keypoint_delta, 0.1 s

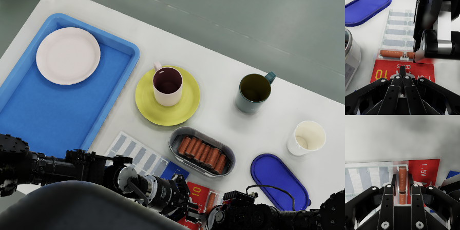R 84 980 52, -15 99 6, -94 -16 30, 24. L 52 982 93, 69 71 -16, -23 0 -97, 0. Camera 1000, 0 95 33, 100 0 0

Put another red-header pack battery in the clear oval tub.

R500501499495499502503500499 L500500500
